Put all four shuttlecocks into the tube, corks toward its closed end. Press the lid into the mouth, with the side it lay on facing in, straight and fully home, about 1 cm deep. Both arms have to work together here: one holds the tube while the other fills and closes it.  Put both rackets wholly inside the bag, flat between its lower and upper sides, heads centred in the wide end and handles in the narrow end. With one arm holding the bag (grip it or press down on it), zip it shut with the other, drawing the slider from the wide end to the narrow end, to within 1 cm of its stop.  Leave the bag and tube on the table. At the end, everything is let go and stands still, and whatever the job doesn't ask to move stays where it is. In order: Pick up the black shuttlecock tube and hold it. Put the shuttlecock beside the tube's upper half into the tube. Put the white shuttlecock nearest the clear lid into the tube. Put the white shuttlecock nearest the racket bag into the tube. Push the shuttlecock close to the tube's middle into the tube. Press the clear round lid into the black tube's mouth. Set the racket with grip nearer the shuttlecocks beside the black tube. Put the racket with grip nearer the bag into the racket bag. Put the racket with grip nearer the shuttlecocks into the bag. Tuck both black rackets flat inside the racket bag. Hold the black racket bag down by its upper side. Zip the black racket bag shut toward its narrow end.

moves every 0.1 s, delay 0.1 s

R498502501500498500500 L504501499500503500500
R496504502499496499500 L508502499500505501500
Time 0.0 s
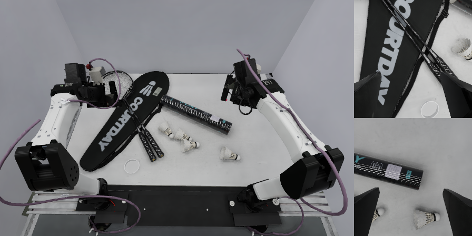C555 R560654380514572568597504476086 L427663383526574563597478486086

R492509504498490499500 L518505497500512502500
R488512506497485498500 L528509496501519502500
R485516509497481497500 L535512494501525503500
R482517512497479497500 L539513493501528503500
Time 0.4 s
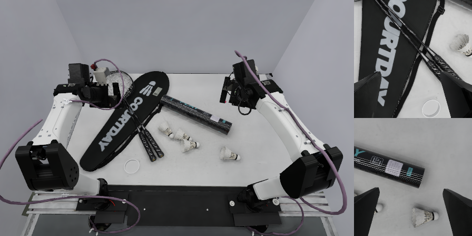C555 R558657380509574566599502484086 L431664383530574560595480477086

R481516514498477497500 L540512494501529502500
R481515514499477497500 L541511493501530502500
R481514514499476497500 L541512492501530502500
R480514513499476498500 L541511492501530502500
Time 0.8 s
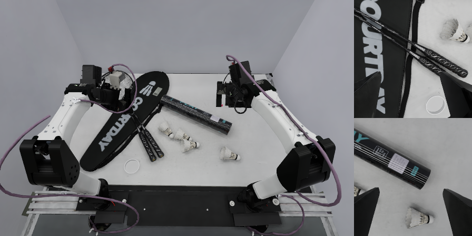C555 R553663382498578563600499503086 L442668381541576551587484454086

R480514514499476498500 L542509492502530502500
R480513514499476498500 L541507492502530501500
R480512514500476498500 L541504493503530501500
R479510515500476498500 L541501494503530500500
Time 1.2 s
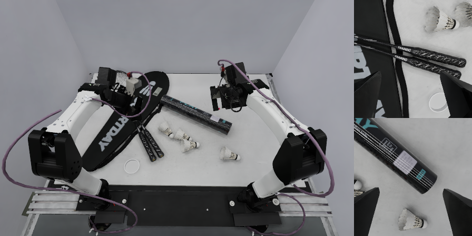C555 R549670383487583555596498527086 L454674377551579535570486431086

R479507516501476499500 L541500495504530499500
R479505517502476499500 L541501494504530499500
R477503518502475500500 L542503492504530497500
R477502518502475500500 L543503492504530495500
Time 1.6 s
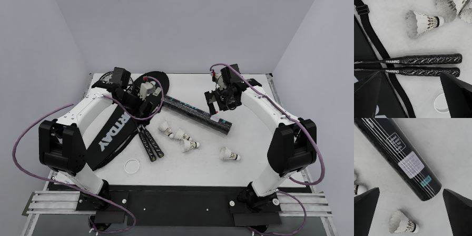C555 R546676385480586547590497543086 L463677376556579524553488416086

R476503518502475500500 L543502491505530494500
R476505514501475500500 L543501492505530493500
R475506511500474499500 L544501491505530492500
R475507510499474499500 L545501491504531492500
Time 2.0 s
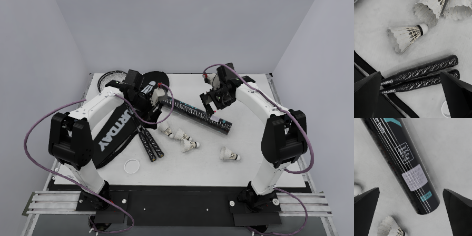C555 R541681389471587539578497563086 L476681373562578508525490404086

R475508509498474499500 L544501490504531492500
R477509507498474499500 L543502489503530492500
R478508506498476499500 L541501488503529492500
R479506504498478500500 L538500488502527492500
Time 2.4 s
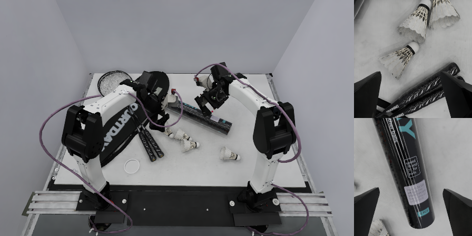C555 R536686392466589529563498578086 L487685372565576493498492400086

R482503503498481501500 L532498489501523492500
R485500502499485501500 L527497489501520493500
R488498500499489501500 L523496489500517493500
R489496500500491502500 L521496490500515493500
